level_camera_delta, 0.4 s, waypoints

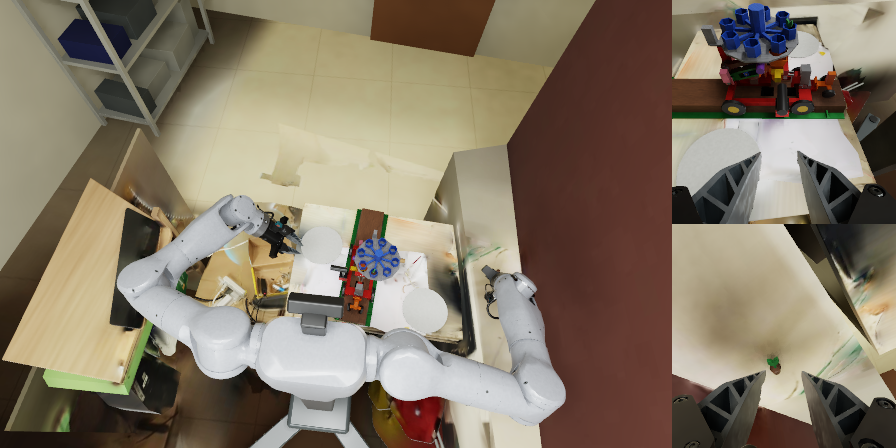R 570 1248 473, 19 84 50, -74 -21 64, 28. L -100 1164 537, 70 70 -13, -19 0 -98, 28. Camera 1355, 2 88 48, 100 -2 0

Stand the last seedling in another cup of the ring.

R513502501501497494501 L500500500500500500501
